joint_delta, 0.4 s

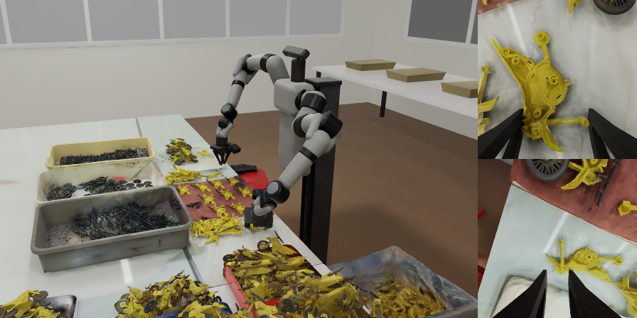R joints -64 78 -99 -125 -21 18 -48, 255 -234 67, -1 0 -100, 90 45 -1, 19. L joints 51 122 27 -103 29 -37 -53, 293 328 9, -17 -51 -84, -95 32 0, 55. Camera 854 1709 825, -31 -89 -34, -94 33 0

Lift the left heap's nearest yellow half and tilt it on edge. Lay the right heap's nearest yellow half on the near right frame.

R531496534480609634542508 L500500500500500500500486
